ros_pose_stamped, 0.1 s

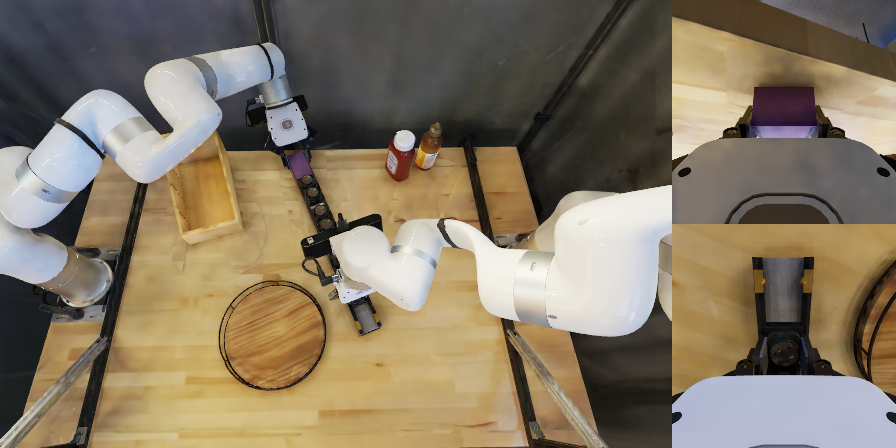R -67 -113 62, 1 0 -100, -34 94 0, 33. L 326 28 27, -63 -22 -74, 34 -94 0, 54. Camera -285 -63 890, 43 -1 -90, -4 -100 -1
right_pose: {position: {x: -0.0669, y: -0.1126, z: 0.0621}, orientation: {x: -0.171, y: 0.985, z: 0.001, w: 0.004}}
right_gripper: {position: 0.0325}
left_pose: {position: {x: 0.3258, y: 0.0280, z: 0.0271}, orientation: {x: 0.920, y: 0.160, z: -0.352, w: 0.061}}
left_gripper: {position: 0.0540}

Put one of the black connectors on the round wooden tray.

right_pose: {position: {x: -0.0968, y: -0.1234, z: 0.0622}, orientation: {x: -0.171, y: 0.985, z: 0.002, w: 0.004}}
right_gripper: {position: 0.0000}
left_gripper: {position: 0.0125}
